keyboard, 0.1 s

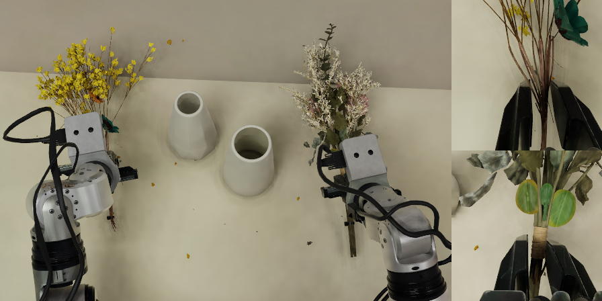R 177 880 283, -17 82 55, 97 5 24, 12. L -185 882 319, -7 81 58, 98 -5 19, 14. Camera 918, 0 94 35, 100 0 0

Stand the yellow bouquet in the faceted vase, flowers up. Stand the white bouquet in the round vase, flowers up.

R> a4 r21 w3 i5 j2 x12 L> d6 r21 w5 i5 e2 l1 x4
